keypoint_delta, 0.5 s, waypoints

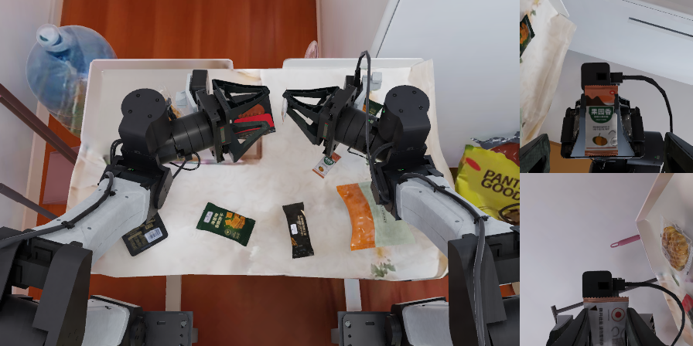R 45 683 348, -85 15 50, 0 96 -29, 23. L -6 673 328, 91 12 40, 0 -96 29, 74. Camera 864, -1 95 32, 100 1 0

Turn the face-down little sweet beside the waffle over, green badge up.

R494494497496502491496492495 L514495494505494491502503490
